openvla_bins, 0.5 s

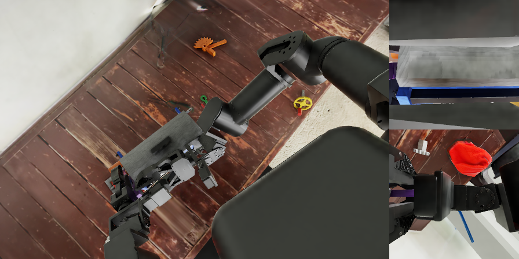R -153 182 741, -82 56 -6, -44 -70 -56, 29. L -236 149 844, -30 -46 84, 45 71 55, 31. Camera 953, 0 -27 -96

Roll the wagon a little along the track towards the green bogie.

146 114 125 128 128 128 93 129 134 107 128 128 128 99
